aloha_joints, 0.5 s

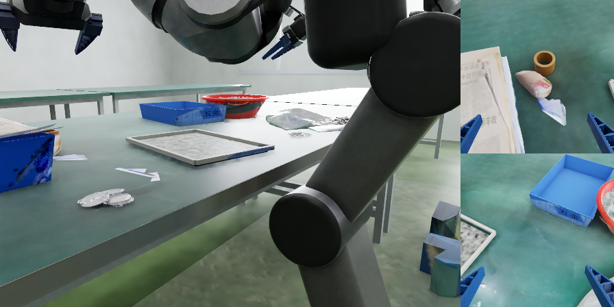R joints 19 -22 -34 -143 123 -71 71, 335 -320 238, 78 20 -59, 27 -96 3, 101. L joints -6 19 28 -126 -135 -80 -69, 440 319 236, 79 -20 -58, -26 -97 -2, 101. Camera -237 657 191, 58 -78 -23, -80 -60 0
[-0.113, 0.333, 0.493, -2.196, -2.359, -1.399, -1.200, 1.00, 0.334, -0.391, -0.587, -2.503, 2.150, -1.242, 1.231, 1.00]

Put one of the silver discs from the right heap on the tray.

[-0.034, 0.456, 0.434, -2.228, -2.325, -1.411, -1.252, 0.80, 0.361, -0.466, -0.535, -2.523, 2.200, -1.282, 1.261, 0.79]
